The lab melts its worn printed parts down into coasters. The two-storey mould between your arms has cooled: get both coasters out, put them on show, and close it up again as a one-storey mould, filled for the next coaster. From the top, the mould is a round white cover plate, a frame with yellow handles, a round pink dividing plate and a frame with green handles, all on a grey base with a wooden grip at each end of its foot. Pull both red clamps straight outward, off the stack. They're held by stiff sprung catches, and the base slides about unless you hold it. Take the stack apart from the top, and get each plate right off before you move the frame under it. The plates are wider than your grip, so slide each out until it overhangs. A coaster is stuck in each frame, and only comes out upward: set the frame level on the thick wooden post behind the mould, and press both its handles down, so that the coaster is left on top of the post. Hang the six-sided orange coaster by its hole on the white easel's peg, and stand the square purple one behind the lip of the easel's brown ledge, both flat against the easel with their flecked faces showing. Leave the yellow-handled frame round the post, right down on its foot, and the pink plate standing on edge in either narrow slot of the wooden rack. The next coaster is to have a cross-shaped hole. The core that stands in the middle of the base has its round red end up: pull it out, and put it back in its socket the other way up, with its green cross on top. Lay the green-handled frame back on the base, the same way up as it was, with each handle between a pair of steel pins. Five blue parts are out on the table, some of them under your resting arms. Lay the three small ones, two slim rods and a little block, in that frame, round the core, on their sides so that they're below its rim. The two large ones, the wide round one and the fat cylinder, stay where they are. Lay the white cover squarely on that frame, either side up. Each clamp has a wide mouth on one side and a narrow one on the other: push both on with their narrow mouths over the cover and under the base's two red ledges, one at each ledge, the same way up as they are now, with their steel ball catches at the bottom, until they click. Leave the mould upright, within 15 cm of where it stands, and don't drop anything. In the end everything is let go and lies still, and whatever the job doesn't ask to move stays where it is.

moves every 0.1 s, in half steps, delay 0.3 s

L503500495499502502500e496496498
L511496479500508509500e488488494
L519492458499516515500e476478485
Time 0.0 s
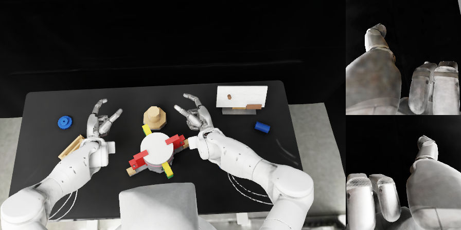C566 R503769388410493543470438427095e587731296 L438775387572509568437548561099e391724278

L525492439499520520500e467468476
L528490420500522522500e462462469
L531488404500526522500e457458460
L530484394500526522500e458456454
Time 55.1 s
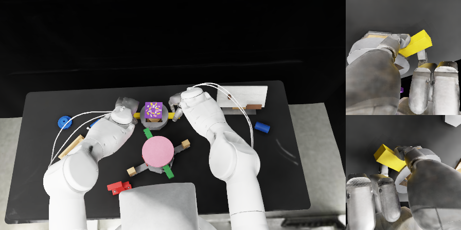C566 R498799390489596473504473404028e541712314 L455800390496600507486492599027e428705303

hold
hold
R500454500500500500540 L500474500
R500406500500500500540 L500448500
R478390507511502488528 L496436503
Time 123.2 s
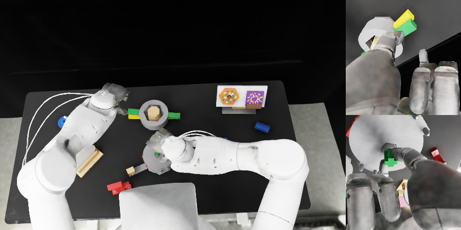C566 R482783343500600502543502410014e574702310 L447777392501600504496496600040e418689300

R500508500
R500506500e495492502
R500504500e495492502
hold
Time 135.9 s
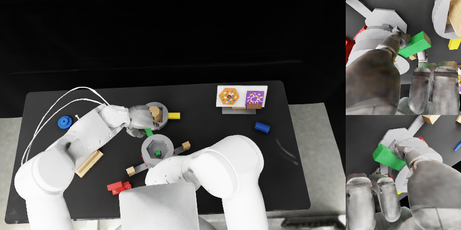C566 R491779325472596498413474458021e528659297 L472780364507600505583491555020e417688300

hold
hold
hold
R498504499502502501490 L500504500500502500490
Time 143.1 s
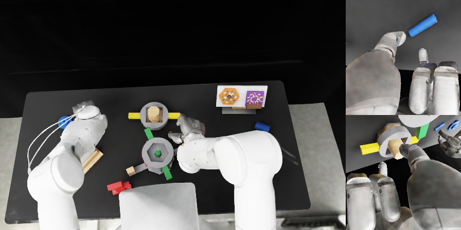C566 R500773366461589525447501415035e540665304 L413798388500600500426500567035e419702301

R563542508510444471500e516534517
R572550492505446469500e514534516
R578554479500448469500e513532514
R583552470496450469500e514530512
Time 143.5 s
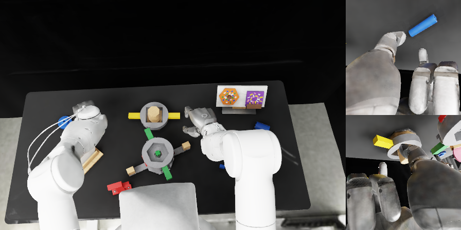C566 R514780374469592522494522403035e544672308 L413798388500600500426500567035e419702301

R586548463490454470500e513526509
R580542462489460474500e512524508
R573536463489466477500e508520506
R564528467490472479500e506516505
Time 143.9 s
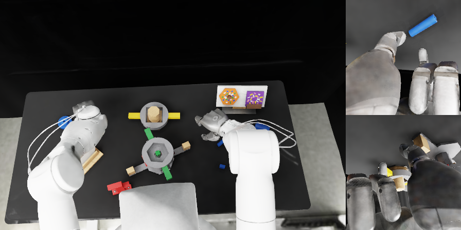C566 R531791367485598510536515408035e547679311 L413798388500600500426500567035e419702301

R549518475492480485500e505510503
R530510486496490491500e504506502
R512504495e502502501
hold
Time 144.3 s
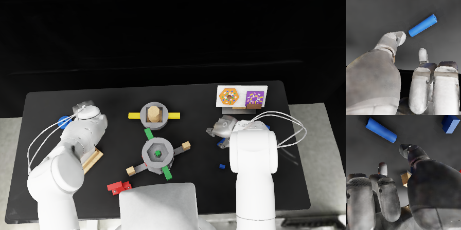C566 R544797361497600502555503416035e548682312 L413798388500600500426500567035e419702301

hold
hold
hold
R501512503500500500495 L500510500500500500495
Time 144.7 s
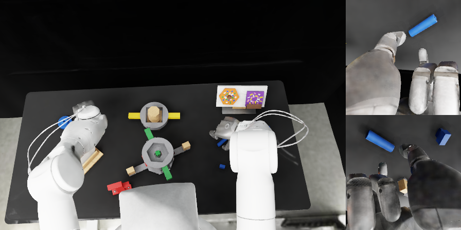C566 R546798360500600501557500418035e548683312 L413798388500600500426500567035e420703301

R499524502500500500495 L500522500500500500495
R497530501 L501530498
R497528501e532518503 L501530498499502502500
R499526502e540516500 L503528499
R503520504500500500491 L503522499500502500492
R500518500498498499491 L501520498500502500492
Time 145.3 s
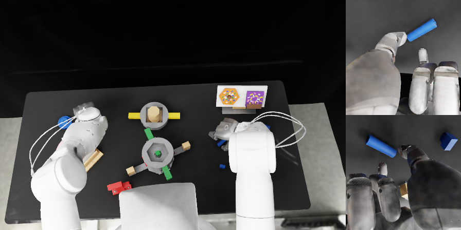C566 R546802360500600500558500418033e549686313 L413803388500600500426500567033e420706301

R501510498500500500474 L501510498500500500475e513506502
R501502498499500502478e517500497 L503504499500500500478e512498504
R500500500500500500491e517498497 L503498504502500501493
R500500500500500500491 L502500501500500500493
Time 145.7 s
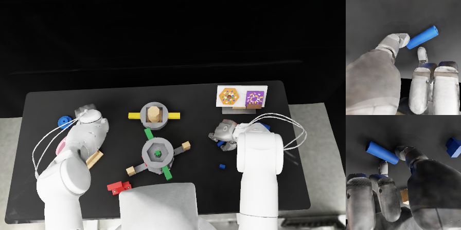C566 R546806360500600501558500418012e554689314 L413808387500600499426500568010e422711301

R500500500500500500491 L500500500500500500493
R500474500 L503454499
R500448500 L502406501
R501438503 L501388485504514493493
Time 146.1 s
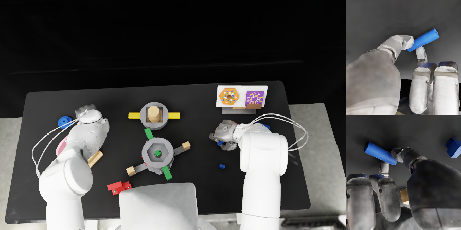C566 R546806360500600500558500418012e556687313 L413807388500600500427500568010e422706301

R499440502e533446479 L508400457506528485493
R476424494495510511491e552436468 L508398453509530482493
R456408489491524522491 L510398454509530482493e452396449
R449404485490524524491 L510400454506530483493e458410442
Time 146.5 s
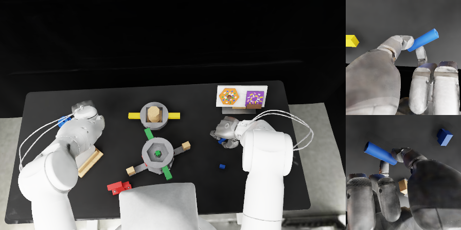C566 R546795360501600500558499419012e558678310 L415788382506600501435503576010e415688298

R447402484489524526491 L511400452506530483493
R470442493494514515491e536468469 L505442473505516489493
R494484499e522494489 L498484495
hold
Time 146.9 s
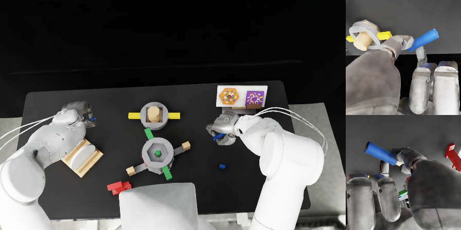C566 R537778357485599494544501410012e565667303 L418770373518598503453506588010e406670289

hold
hold
R469500500502502505491e495502504
R395500491501510521491e482508513
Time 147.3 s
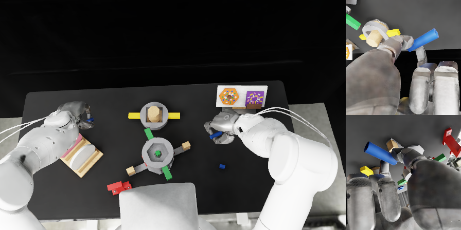C566 R535773356481598493541502409012e568664301 L418765371521598503456506590010e402666284

R320498469495522536491e467516521
R291496443487530543491e458522526
R307496421480532539491e455524526
R350498415476528528491e460522520
R413500438481516515491e476514512
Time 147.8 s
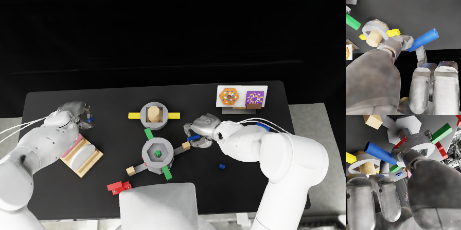C566 R501772350457590495525506403012e563667303 L418765371521598504456506590010e402666284

R468500475492506503491e491504504
R495498497
hold
hold
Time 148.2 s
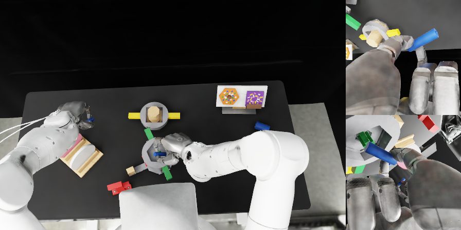C566 R481772338445583491510496401012e557670307 L418765371521598504456506590010e402666284

hold
R498512499
R498524499
R498526499
R500526500
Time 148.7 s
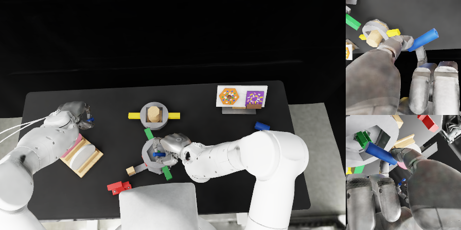C566 R481772338445583491510496401012e557670307 L418765371521598504456506590010e402666284

R500526500e508530511
R500524500e511530510
R500514500499500502518
R500504500499498502518
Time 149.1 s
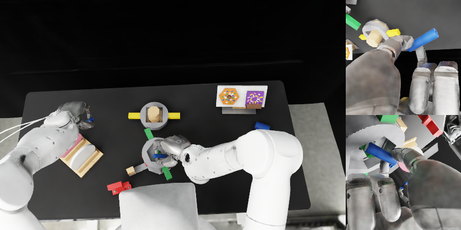C566 R480778338445583491511496401012e556675309 L418765371521598504456506590010e402666284

R500500500500498500513
hold
hold
hold
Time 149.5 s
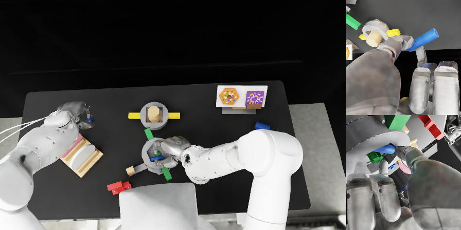C566 R481780338445583491511496401024e557678310 L418765371521598504456506590010e402666284

hold
R500484500
R500470500
R501432503502502501514
R500400500502502501514
R500436504502500501507
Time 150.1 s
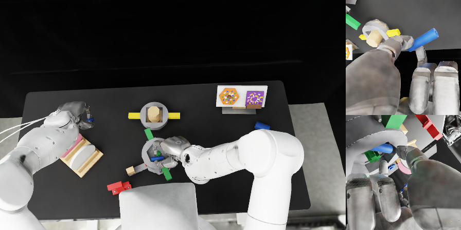C566 R481778338445583490512496401025e558676309 L418765371521598504456506590010e402666284

R501482503
hold
hold
hold
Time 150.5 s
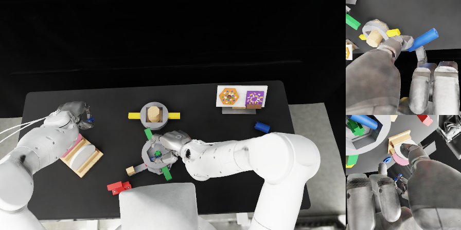C566 R481765338445583491511497401038e562666304 L418765371521598504456506590010e402666284

R501500503e502500501
R505502507504496500500e503502499
R514504512511490497500e506504501
R522506518516486495500e509506500
R529510522519482494500e511508501
R537516519522478493500e513510502
R545520517522474491500e514512503
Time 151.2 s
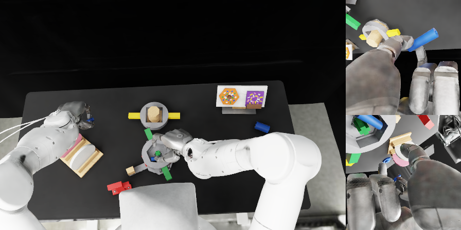C566 R483765340447584493517502401038e563667304 L418765371521598504456506590010e402666284

R552526513522470487500e517512502
R562532511523468485500e517512502
R570536504523466482500e517514502
R577542499520464479500e520514501
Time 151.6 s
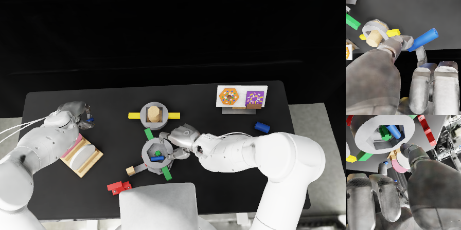C566 R493770344455589498539518409038e566669304 L418765371521598504456506590010e402666284

R584546494516462477500e520514501
R592550487514462478500e518514500
R597548482510462476500e518514500
R598546480508464475500e516512499
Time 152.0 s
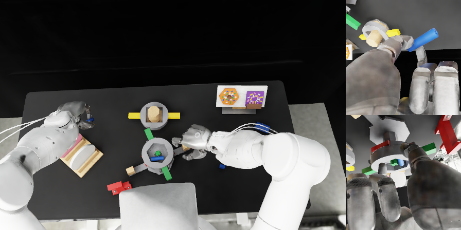C566 R507778344467594501562523425038e569671304 L418765371521598504456506590010e402666284

R594542478506466476500e514510498
R589538476502470479500e514510498
R581530478501474480500e512508499
R567524483499478484500e510506498
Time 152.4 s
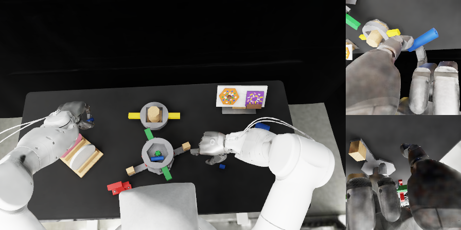C566 R528788340485599502584514447038e573674304 L418765371521598504456506590010e402666284

R551516488499486488500e507506499
R529510492499492493500e504502500
R510504498e502500501
hold
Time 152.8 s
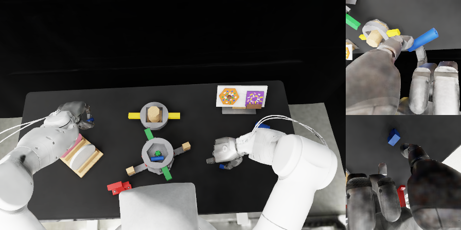C566 R545794335499600500594501465038e575676304 L418765371521598504456506590010e402666284

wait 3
L522506500499508497493e502506505
L578520497503528490493e502522514
L645536484507554481493e503542524
L691544461509572473493e504558531
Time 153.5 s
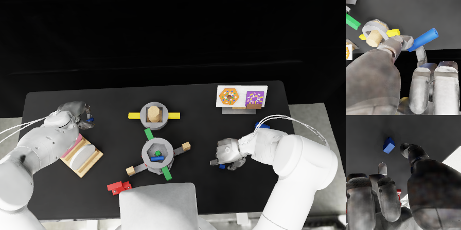C566 R547795335500600500594500466038e575676304 L419765371521598503458506590010e402667285

L709536434510580467493e506570532
L700522411512580463493e506572528
L667510406511572465493e505568521
L623502417510556471493e503558515
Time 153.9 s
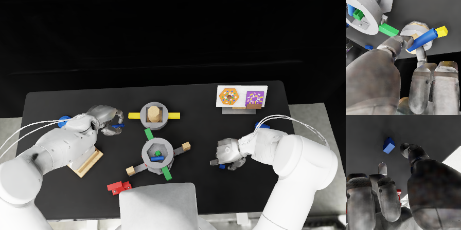C566 R547795335500600500594500466038e575676304 L452772365537593497501503600010e403676290

L568498447507532481493e503534508
L523498481502512492493e503512504
L505500498
hold
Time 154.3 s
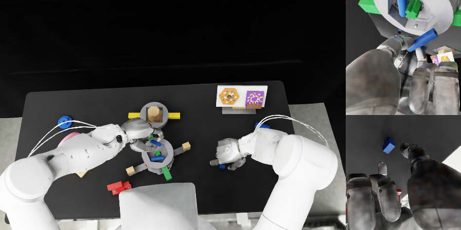C566 R547795335500600500594500466038e575676304 L485773347553583482548488587010e404688294

hold
hold
hold
R500512500 L501506498
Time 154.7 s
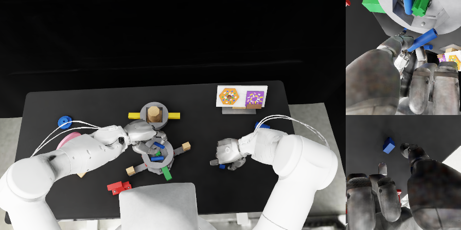C566 R547795335500600500594500466038e576677304 L486773346554582481549488586010e404690294

R498524499502502501500 L501512498
R498528499e529528497 L500512500
R499526502500504500500e535530493 L500512500
R500528500 L500514500
R498528499 L500514500
R500516500 L501520498499502502493
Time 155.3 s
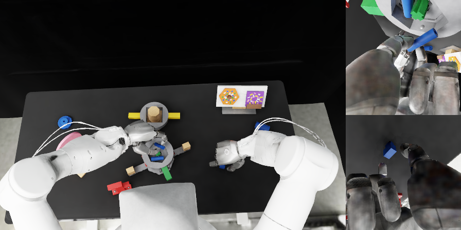C566 R547800335500600501594500465038e578681304 L486775346554582481549488586010e405691294

Re525512490 L501526498e497528501
Re530510486 L499526497e494530499
R500500500500504500460 L496516500498498499520
R500500500500502500460 L500504500500500500520
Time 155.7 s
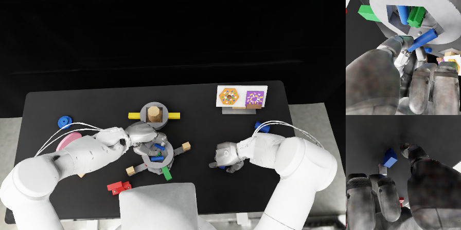C566 R546804335500600501594500465038e580685305 L486779346553583480550488586010e406694295

R500500500500500500486 L500500500500500500514
R500500500500500500486
R500500500500500500486
hold
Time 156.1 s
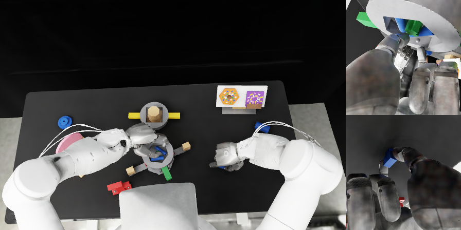C566 R547804335500600500593500463017e583686303 L486781346553582480550489586024e405697295

hold
R500452500 L500474500
R500406500 L500448500
R461410511518504496490 L500438504
R425430515531506491490 L498440504
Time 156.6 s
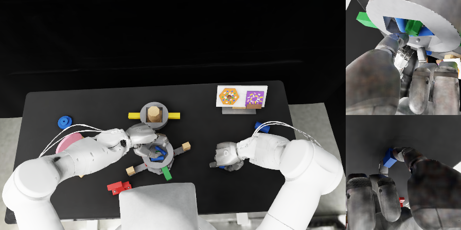C566 R547800334501600500593499464017e583682302 L486779345553582480550489586025e404695294

R413434516535506489490 L499438502
R411436515535506489490 L499438502
R414436514535506489490 L498440504
R414436514533506488490 L499438502e480478481
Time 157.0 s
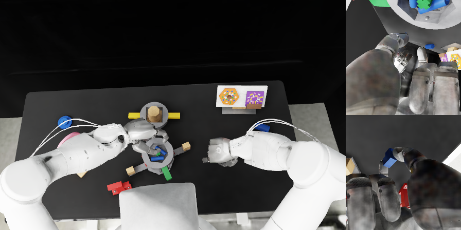C566 R536785336505599515592501461017e581669297 L486768346553582480550489586025e402688292

R414438514533506488490 L499440502502500501516e480480481
R412438514535506489490 L496442503502500501516
R449464508520502492490 L499464502500500500508
R490492502e500500500 L499490502
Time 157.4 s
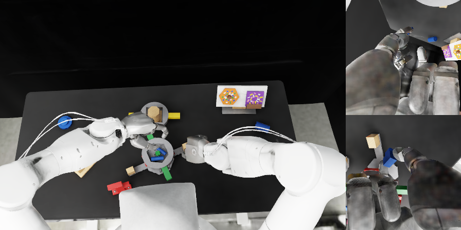C566 R517771339515591539590504456017e571658294 L486755346553582480550489586029e399682289

Re511506501
hold
hold
hold
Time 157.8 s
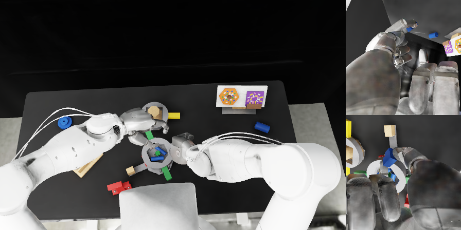C566 R509765341520585549590505456017e564654294 L486749346553583480550489586040e397680287

L497504501500496500500e500496500
L490514506496484500500e502488496
L474526516492466503500e505476496
L451538522490450506500e506466492
L419548526486436511500e508458488
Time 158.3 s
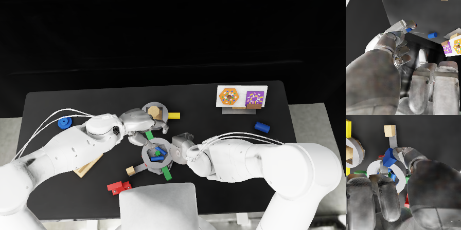C566 R509765341520585549589505456017e565654294 L485750347554582481547490588040e397678287

L383556526484424514500e510454485
L344558519486414520500e512450481
L310552502485406524500e511450479
L294540480486406527500e510452476
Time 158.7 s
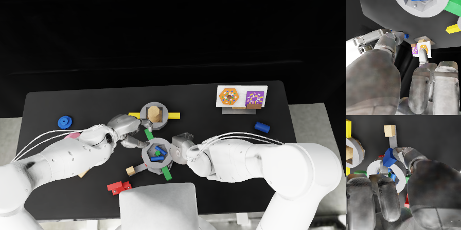C566 R509765341520585549589505456017e565654294 L471759351554584496506501600040e399671284

L297526457489410526500e508458475
L320510444491422522500e507464477
L362500445493440519500e507472481
L420496464496464512500e505484489
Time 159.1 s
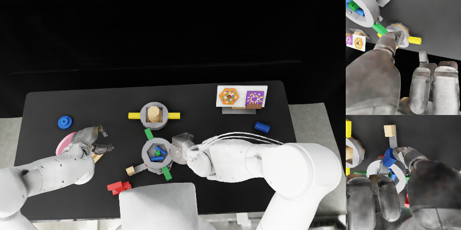C566 R509765341520585549589505456017e565654294 L429770349532593518439506579040e401662280

L473498486500488504500e502494496
L496500498
hold
hold
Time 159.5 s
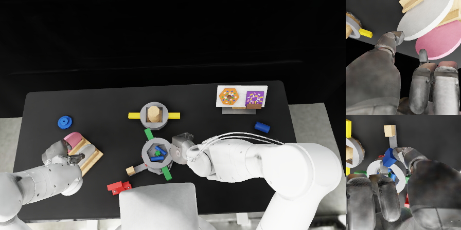C566 R509765341520585549589505456017e565654294 L405771340514597522414501551040e402656276

hold
R487506509505498496490e488508510
R451518526517494489490e455526535
R401528535529488483490e419550557
R361532521532486485490e399568561
R354526500529486492490e406572548
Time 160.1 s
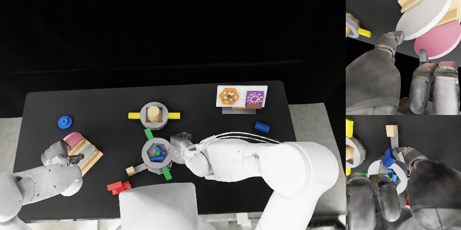C566 R504767344522581555590504457017e559658298 L404771340513597522414500551040e402656276

R396516487517490497490e438552529
R459508492506496501490e475522510
R494502499
hold
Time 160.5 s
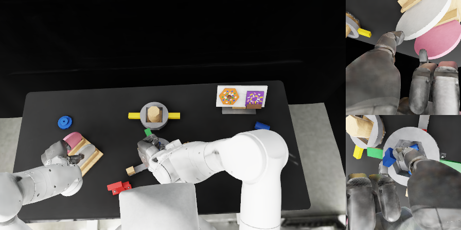C566 R480771346522567571594504466017e545668306 L404771340513597522414500551040e402656276

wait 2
R498504499500500496490 L500512500
R498508499499500493490 L500524500
R501510498499500493490e513526514 L500528500
R501510498499502493490e523534516 L500528500
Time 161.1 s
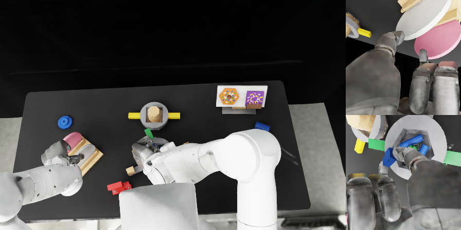C566 R477772346522566572594505467017e543671308 L404771340513597522414500551040e402657277

R503510499497502492490 L500528500e513516522
R501508498499500493490 L500528500e515516523
R500506500e512526511 L500520500
R500516500e521540515 L498508499
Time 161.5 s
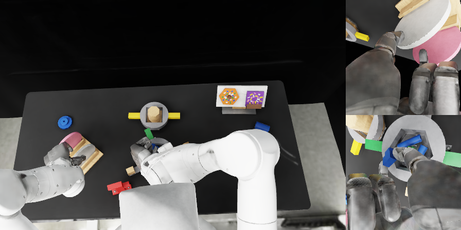C566 R477774346526565571594499467017e544675309 L404777340513597522414500551040e402661280

R503526499
R501528498
R500516500501500498519 L500500500500498500460
R498506499499500497519e509516505 L500500500500498500460
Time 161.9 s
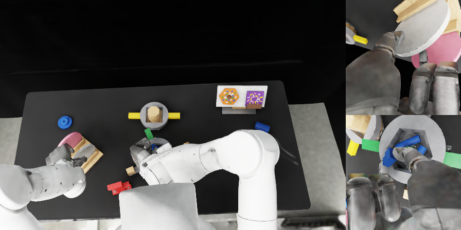C566 R477776346527564572594497467017e545679311 L404780340513597522414500551040e403663283

R499500502500500500514e512514504 L500500500500500500489
hold
hold
hold
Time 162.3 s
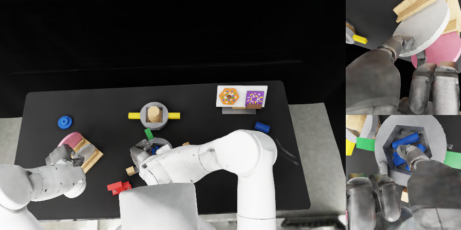C566 R477779346528564572594496467030e545683312 L404780340513597522414500550008e403663283

hold
R501474498 L500454500
R501448498 L500406500
R501438503 L526406533496496487496
R501440503e526474489 L553428559490492472496e517462475
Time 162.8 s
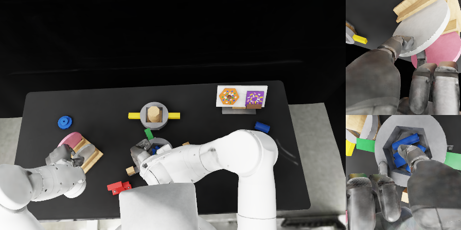C566 R477778345528564572594497467031e546682312 L404779339513597522414501550008e403662282

R502440501500502500510e526476489 L563434566488490467496e519476489
R502440501500502500510 L564436564487492469496
R523424494492506512505 L560438562487492469496
R546410485482512522500 L559438564488490467496
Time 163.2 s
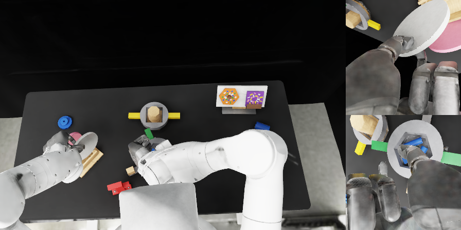C566 R477766345528564571594497467033e552675309 L412762347526595517413516546008e406651275

R554404487480516526500 L560440562487490469496e531500523
R552404486481516528500 L562438563485492468496e544500529
R530444493491510518500 L538466535493496483496
R509484500 L507494508
